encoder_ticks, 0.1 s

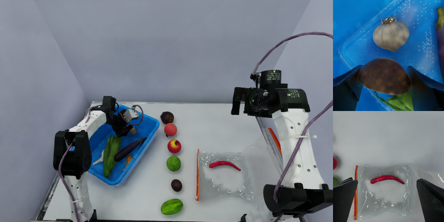R joints -1 96 119 -72 0 3, 384 -311 337, 67 -2 -74, -7 -100 -4, 89. L joints -2 121 95 -40 22 59, 485 254 67, 36 -39 -84, -88 -45 -17, 67. Camera -81 -7 864, 66 2 -75, 2 -100 -1
2037,3135,3405,1233,2047,2087,89,2023,3424,3131,1594,2304,2723,67

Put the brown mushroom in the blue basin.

2031,3151,3399,1242,2066,2075,89,2020,3439,3130,1610,2296,2717,27
